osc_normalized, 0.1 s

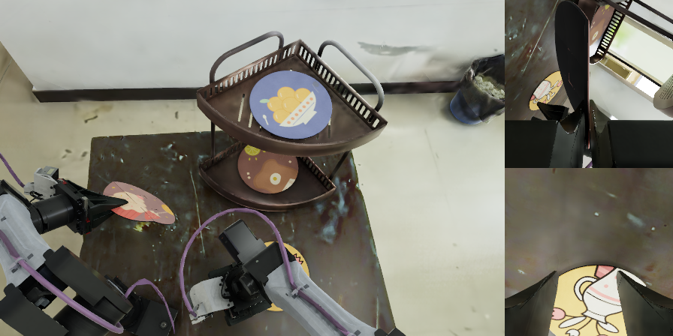R 115 5 48, -27 27 -92, 72 69 -1, 58. L 177 297 182, 73 -39 -56, 61 0 80, 3. Camera 8 -2 895, 43 9 -90, 33 -94 6

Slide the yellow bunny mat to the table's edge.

[-0.002, 0.001, -0.030, -0.002, -0.004, 0.003, -0.34, 0.000, 0.000, 0.000, 0.000, 0.000, 0.000, 1.00]
